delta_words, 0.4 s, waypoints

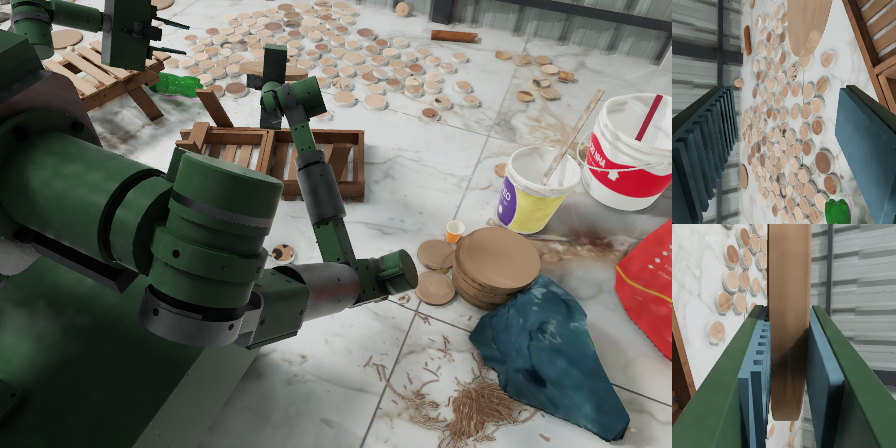R -139 598 965, -10 36 93, 13 -92 38, 13. L -332 522 987, 68 50 54, -21 84 -51, 45. Camera 910, 0 75 66, 100 0 0

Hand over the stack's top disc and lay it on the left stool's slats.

R left 73 up 39 away 32 ccw 13 tipleft 4 close 13 L left 1 up 2 away 1 tipaway 1 close 1
